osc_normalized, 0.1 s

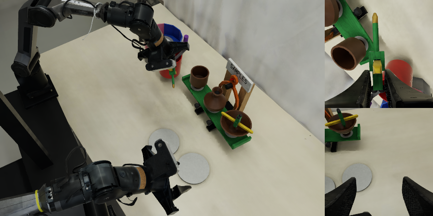R 213 -334 224, 75 -12 -65, -16 -99 0, 59. L 408 13 203, 41 -5 -91, -75 55 -37, 18. Camera 48 -518 870, 30 48 -82, 85 -52 1

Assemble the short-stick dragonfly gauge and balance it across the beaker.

[-0.003, 0.002, -0.001, 0.000, 0.000, 0.000, -0.21, 0.031, -0.014, 0.022, 0.073, -0.077, -0.049, 1.00]
